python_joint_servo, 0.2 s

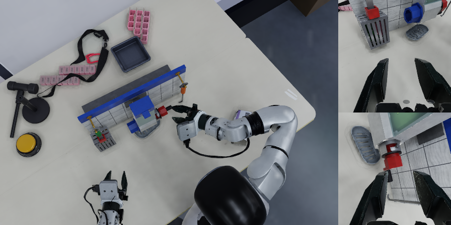R joints -47 -68 53 -44 30 50 -13, 316 -83 120, 78 41 -46, 60 -30 74, 35. L joints -37 103 -76 -25 -76 -23 -8, 268 175 100, 70 -57 -43, -62 -78 4, 39. Camera 80 115 1139, 23 -17 -96, -59 -81 0
right.servo_j([-0.823, -1.183, 0.924, -0.766, 0.524, 0.872, -0.221])
right.gripper.move(0.035)
left.servo_j([-0.639, 1.795, -1.325, -0.428, -1.326, -0.408, -0.139])
left.gripper.move(0.039)

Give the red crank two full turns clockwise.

right.servo_j([-0.779, -1.137, 1.135, -0.704, 0.225, 0.832, -0.348])
right.gripper.move(0.036)
left.servo_j([-0.605, 1.850, -1.350, -0.341, -1.306, -0.543, -0.302])
left.gripper.move(0.040)
